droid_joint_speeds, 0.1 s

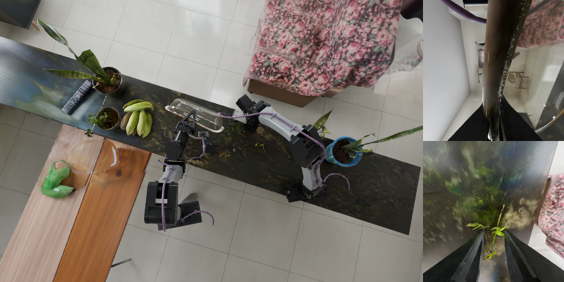R joints 29 127 90 -55 0 -28, 353 -116 17, -3 -2 -100, 84 -55 -2, 32. L joints -13 99 30 71 21 88, 410 148 215, 82 -57 4, 3 -4 -100, 7. Camera 145 124 1134, 15 -3 -99, -19 -98 0

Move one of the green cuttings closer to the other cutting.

[0.01, -0.02, -0.05, 0.03, 0.00, 0.03, 0.66, 0.00, -0.01, 0.00, -0.01, 0.00, 0.00, 1.00]
